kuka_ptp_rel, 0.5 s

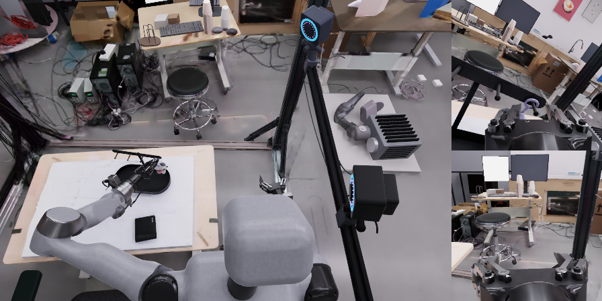R joints -77 80 32 116 7 -24 -8, 535 -208 136, 95 15 -27, 16 -99 2, 88. L joints 132 28 -48 -86 -138 -26 36, 615 343 181, 84 -49 -24, -32 -80 51, 41. Camera -107 46 1307, 56 -4 -83, -7 -100 0

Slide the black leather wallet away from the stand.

L: PTP_REL {A1 -20.51, A2 -10.04, A3 15.55, A4 -8.09, A5 11.01, A6 7.11, A7 -5.61}
L: GRIP(50.3)
